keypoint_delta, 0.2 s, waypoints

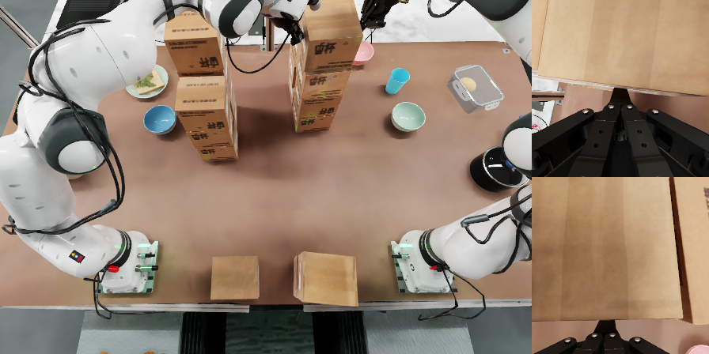R 263 578 682, -35 94 3, -8 -6 99, 0. L 91 579 662, 42 85 32, 22 24 -95, 1. Camera 1025, -1 93 36, 100 1 0

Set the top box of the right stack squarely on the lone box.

R484458480494498500494498500 L511460480507492511509494502
